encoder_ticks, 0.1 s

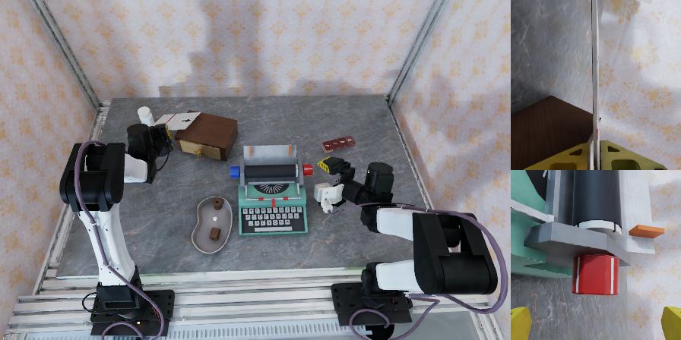R joints -3 76 17 33 -42 -91, 316 -206 115, 69 64 -34, 44 0 90, 74. L joints 2 119 54 46 8 -104, 533 275 90, 94 -15 -32, 35 24 91, 1. Camera -161 14 866, 56 -3 -83, -4 -100 1
2017,2914,2239,2419,1575,1008,74,2076,3398,2666,2574,2143,863,1

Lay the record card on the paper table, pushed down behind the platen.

2017,2914,2239,2419,1575,1008,75,2041,3349,2572,2688,2087,921,0
